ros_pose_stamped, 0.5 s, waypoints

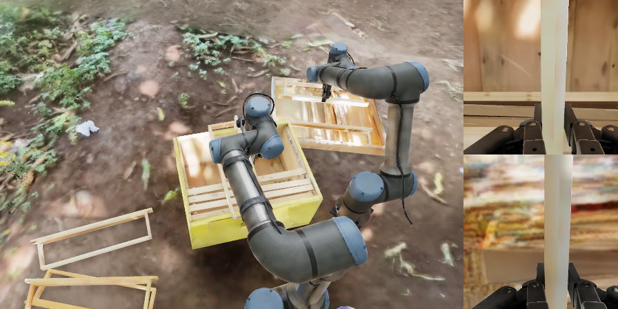R 466 -756 61, 1 3 -100, -61 79 2, 23. L 377 -50 269, 7 0 -100, -54 -84 -4, 22. Camera -124 580 1349, 42 -44 -79, -73 -69 0
right_pose: {position: {x: 0.4659, y: -0.7558, z: 0.0611}, orientation: {x: -0.324, y: 0.946, z: 0.014, w: 0.010}}
right_gripper: {position: 0.0229}
left_pose: {position: {x: 0.3769, y: -0.0498, z: 0.2689}, orientation: {x: -0.959, y: 0.281, z: -0.033, w: 0.011}}
left_gripper: {position: 0.0225}

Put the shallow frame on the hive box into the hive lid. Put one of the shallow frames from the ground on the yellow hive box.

right_pose: {position: {x: 0.4659, y: -0.7546, z: 0.0489}, orientation: {x: -0.324, y: 0.946, z: 0.016, w: 0.009}}
right_gripper: {position: 0.0000}
left_pose: {position: {x: 0.3769, y: -0.0499, z: 0.2666}, orientation: {x: -0.959, y: 0.281, z: -0.033, w: 0.012}}
left_gripper: {position: 0.0000}
